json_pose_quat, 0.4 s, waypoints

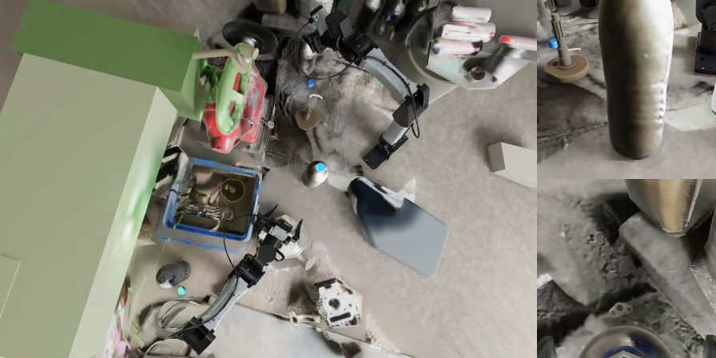R 488 -392 286, 78 -1 -62, 0 -100 0, 63. L 66 97 204, 28 -93 -22, -96 -29 -2, 97. Camera 70 182 1502, 10 -9 -99, -66 -75 0
{"right": {"position": [0.488, -0.392, 0.286], "rotation": [0.002, 0.900, -0.001, 0.435], "gripper": 0.063}, "left": {"position": [0.066, 0.097, 0.204], "rotation": [0.368, 0.622, -0.470, 0.507], "gripper": 0.097}}

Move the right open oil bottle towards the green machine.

{"right": {"position": [0.487, -0.392, 0.270], "rotation": [0.001, 0.910, -0.002, 0.415], "gripper": 0.064}, "left": {"position": [0.065, 0.096, 0.208], "rotation": [0.373, 0.619, -0.470, 0.508], "gripper": 0.098}}
